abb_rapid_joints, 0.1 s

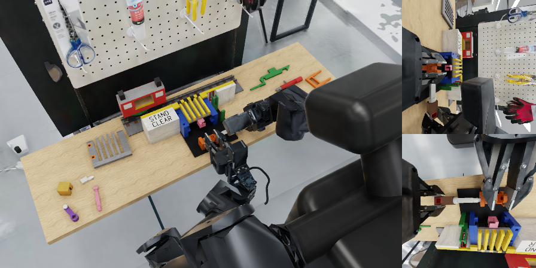R joints -47 -31 83 -108 24 75 46, 467 -113 142, 44 0 -90, 90 0 44, 22. L joints -20 21 -77 -81 30 -21 64, 455 28 166, 100 0 -7, 0 -100 0, 23. Camera -75 335 1080, 50 -26 -83, -45 -89 0
T_ROB_R: MoveAbsJ [-46.8,-30.9,83.3,-108.0,24.5,75.3,46.0], vmax, fine, tool0;
T_ROB_R: g_MoveTo 22.0;
T_ROB_L: MoveAbsJ [-20.4,21.4,-77.1,-81.1,29.7,-21.3,64.4], vmax, fine, tool0;
T_ROB_L: g_MoveTo 23.0;

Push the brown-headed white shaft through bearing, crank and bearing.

T_ROB_R: MoveAbsJ [-46.9,-29.5,83.7,-107.2,24.6,75.7,46.2], vmax, fine, tool0;
T_ROB_R: g_MoveTo 0.0;
T_ROB_L: g_MoveTo 0.0;
